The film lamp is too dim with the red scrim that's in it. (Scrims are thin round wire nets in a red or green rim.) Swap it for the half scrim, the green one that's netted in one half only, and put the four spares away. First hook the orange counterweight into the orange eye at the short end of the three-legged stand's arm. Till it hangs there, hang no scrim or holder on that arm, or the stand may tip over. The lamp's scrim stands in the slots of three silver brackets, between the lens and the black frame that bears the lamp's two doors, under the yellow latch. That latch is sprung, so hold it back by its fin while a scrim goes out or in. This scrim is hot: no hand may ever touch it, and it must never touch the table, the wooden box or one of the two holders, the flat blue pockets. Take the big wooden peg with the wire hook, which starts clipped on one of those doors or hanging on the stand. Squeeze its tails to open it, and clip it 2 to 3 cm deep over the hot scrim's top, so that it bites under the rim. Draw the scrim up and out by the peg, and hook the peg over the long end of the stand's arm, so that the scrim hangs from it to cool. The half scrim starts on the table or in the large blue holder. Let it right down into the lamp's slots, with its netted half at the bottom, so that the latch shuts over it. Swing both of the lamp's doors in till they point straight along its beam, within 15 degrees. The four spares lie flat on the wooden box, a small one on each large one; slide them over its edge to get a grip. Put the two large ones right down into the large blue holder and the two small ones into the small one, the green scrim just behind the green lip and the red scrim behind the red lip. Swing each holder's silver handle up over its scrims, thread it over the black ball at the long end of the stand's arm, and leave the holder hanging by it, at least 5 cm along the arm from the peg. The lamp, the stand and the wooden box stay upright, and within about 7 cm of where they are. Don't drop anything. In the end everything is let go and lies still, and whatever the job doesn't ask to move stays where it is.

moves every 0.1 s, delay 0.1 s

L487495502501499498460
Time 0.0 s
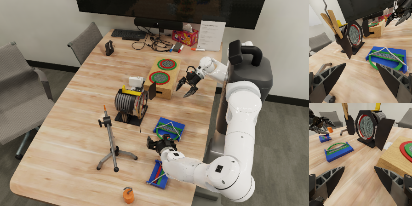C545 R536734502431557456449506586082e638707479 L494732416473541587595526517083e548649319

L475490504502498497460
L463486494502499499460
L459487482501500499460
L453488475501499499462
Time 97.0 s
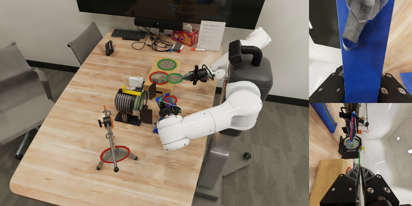C545 R539712518406501466496400509004e650650533 L499725474470521593532594489020e508653364

R514478454496483487497
R511483454497485486497
R509489455498487486497e501475498
R508493460499490487497e497478501
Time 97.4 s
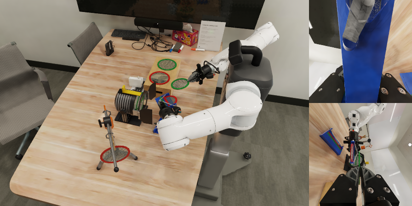C545 R544705499418517445473404511004e655641529 L499725474470521593532594489020e508653364

R507496463499491488497
R504496480499495494497
R501496494
hold
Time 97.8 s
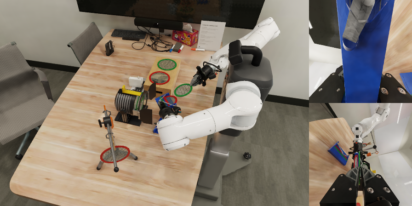C545 R546703488427526437460409508004e653636530 L499725474470521593532594489020e508653364

hold
R490505495
R480510489499502501497
R478513488
R480513489498501501497
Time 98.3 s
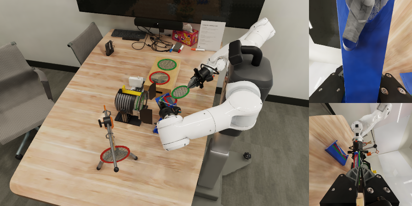C545 R541706485426526438461408509004e648638535 L499725474470521593532594489020e508653364

R484513492498501502497
R489513494499500503497
R491513496499500503497
R492512496
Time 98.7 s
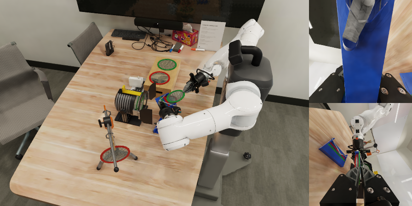C545 R534712482424522438464407512004e637643542 L499725474470521593532594489020e508653364

R491510496500501502497
R489508496499501503497
R487508495499500503497
R485507495500501503497
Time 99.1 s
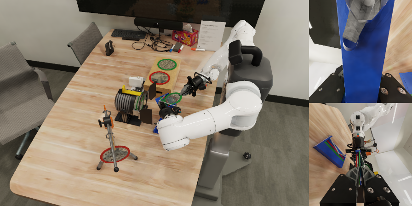C545 R530715480423518439468406513004e627646547 L499725474470521593532594489020e508653364

R484506495
R484506495499500501497
R491503497
R498501500
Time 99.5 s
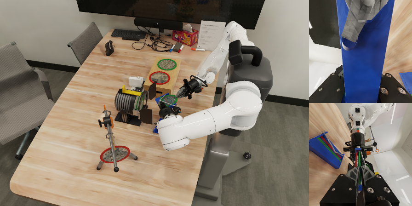C545 R524717478422515439470406514004e616649549 L499725474469521593532594489020e508653364

hold
hold
R499500501500500500514
R499498501500500500508
R512497511
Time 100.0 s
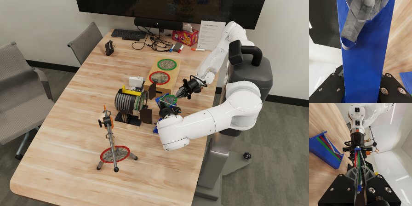C545 R523717478422515439471405515009e617649549 L499726474469522593532594489020e508653364

R525496521
R521496521499502492511
R513495516497503485511
R500490512495504479506
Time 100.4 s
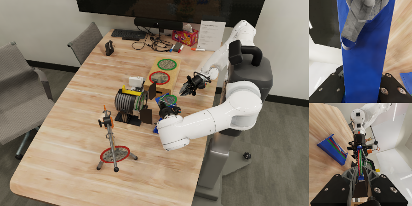C545 R532717485423522440462409516019e630645545 L499725474469521593532594489020e508653364

R492490510495505472500
R483485506496504471500
R477485504498503471500
R471485501499501471500e460503518
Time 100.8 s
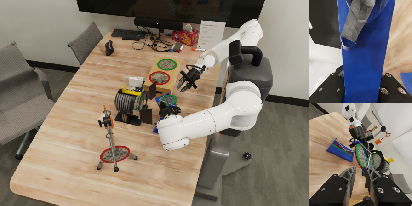C545 R528714489435550443428436526022e636643542 L499725474469521593532594489020e508653364

R468486501499501470500e443504520
R467490501501502469500
R466492499502502470500
R467492497502502471500
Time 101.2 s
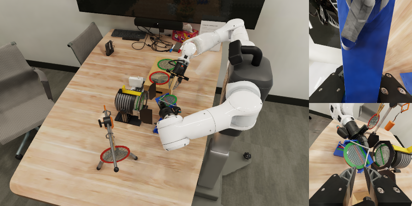C545 R517711489464575444407477529022e612645549 L499725474469521593532594489020e508653364

R469495498503502471500
R475498497503502473500
R480501497503503475500
R487505497503503477500
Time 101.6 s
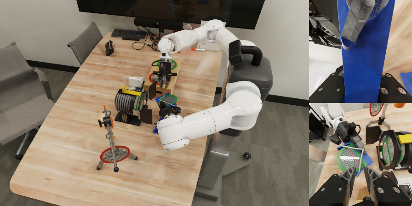C545 R508710487495584447405513530022e584646547 L499725474469521593532594489020e508653364

R490506496503503479500
R494505499502502488500
R496502502
R498500503
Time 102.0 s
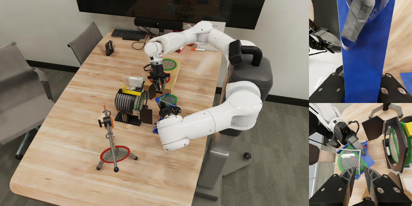C545 R504712485518584449414538534022e566644540 L499725474470521593532594489020e508653364

hold
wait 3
R502508495501501501500
R505516489
R508519487
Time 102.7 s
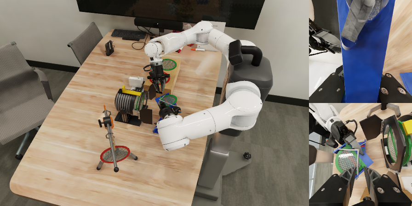C545 R503713486516585450414537535022e566645540 L499725474470521593532594489020e508653364

R506518488499501499500
R504513490
R503509493
R501504496500500500493e498497499
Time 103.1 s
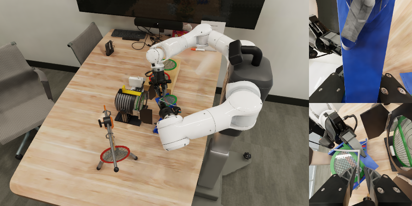C545 R506721481516585449414537536022e566648540 L499725474470521593532594489020e508653364

R501501497500500500493e499495499
R501499499500499500488
R501500499500500500490
R501500499500500500493
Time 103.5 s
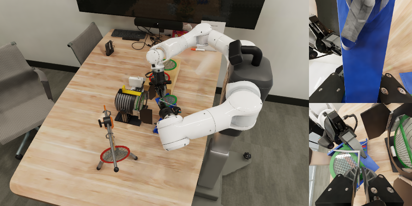C545 R506721480516585449414537536008e566647539 L499725474470521593532594489020e508653364

R500500500500500500495
R500500500500500500495
R500500500500500500495
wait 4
R501495501499497503494
R503491502498495507494
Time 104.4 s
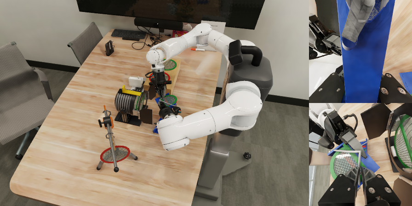C545 R506721480516585449414537535006e567647540 L499725474469521593532594489020e508653364

R505488504498493510494
R507486504499490512494 L499503498
R510487505502488515494 L498503497
R513489506505486516494 L498503497
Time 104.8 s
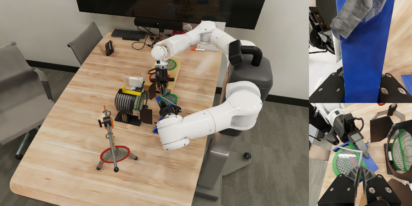C545 R508716482508586450405522523007e573645543 L500724475470520593532594490020e508652364

R515492506507485516494 L497503497
R515495506507485516494 L497502498
R516498505507484514494 L497502498
R516499505507484513494 L497501498
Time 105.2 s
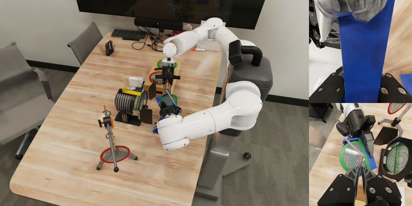C545 R513713485496591459400496502007e584643547 L500725474470521593532594489020e508653364

R515501504507483513494 L497500499
R514502504507482512494 L498500500
R514504503508482512494
R513505502508483512494e518506503
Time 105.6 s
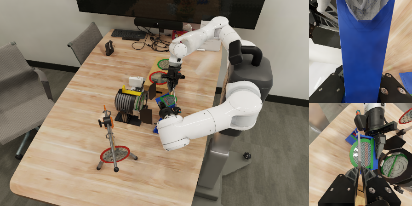C545 R518713486487593467406478475006e592642549 L499725474470521593532594489020e508653364

R513506502508483511494e517507503
R513508501507482510494
R513510500506481510494
R514513500505481510494
